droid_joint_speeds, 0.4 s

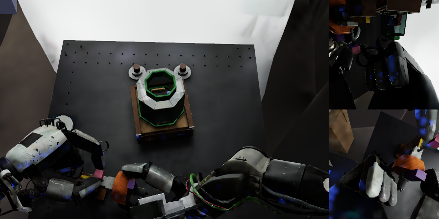R joints -26 -74 52 30 -46 101, 325 55 72, 70 50 -52, 67 -19 72, 55, tips 39 111 69, 42 30 76, 23 74 2, 36 73 -13, 47 71 -29. L joints 64 -46 48 -5 -60 17, 338 99 126, -23 -95 -23, 97 -24 1, 12, tips 34 -89 74, 32 -48 77, 25 -73 17, 41 -70 5, 56 -67 -8. Camera 165 -14 701, 46 -1 -89, -2 -100 0

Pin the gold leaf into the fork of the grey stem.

[0.01, 0.00, 0.01, 0.01, -0.02, 0.00, 0.89, 0.000, 0.000, 0.000, 0.000, 0.000, 0.000, 0.000, 0.000, 0.000, 0.000, 0.000, 0.000, 0.000, 0.000, 0.000, 0.03, -0.05, 0.03, -0.01, -0.03, 0.02, 1.00, 0.000, 0.000, 0.000, 0.000, 0.000, 0.000, 0.000, 0.000, 0.000, 0.000, 0.000, 0.000, 0.000, 0.000, 0.000]
